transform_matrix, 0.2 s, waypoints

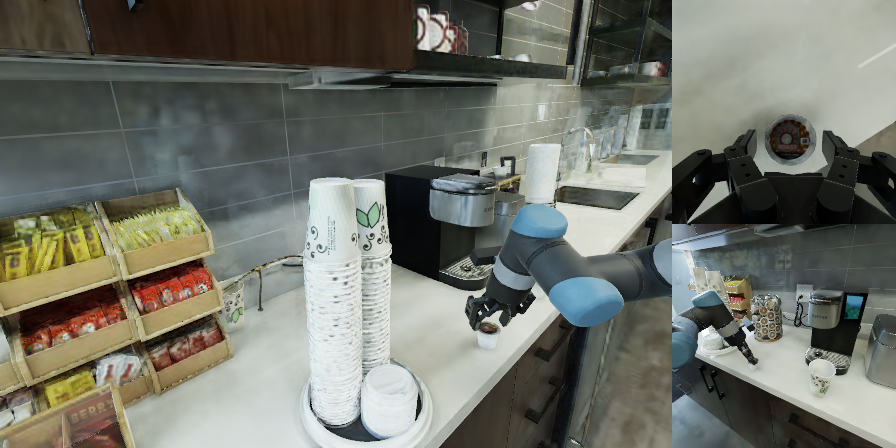R 523 -100 65, 34 -16 -93, -42 -91 0, 60. Camera 164 510 516, 81 -51 -31, -55 -83 -6
matrix: 0.840 -0.422 0.341 0.523 -0.390 -0.907 -0.160 -0.100 0.377 0.002 -0.926 0.065; gripper: 0.060

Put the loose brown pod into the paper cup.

matrix: 0.841 -0.421 0.340 0.524 -0.391 -0.907 -0.158 -0.101 0.375 0.000 -0.927 0.060
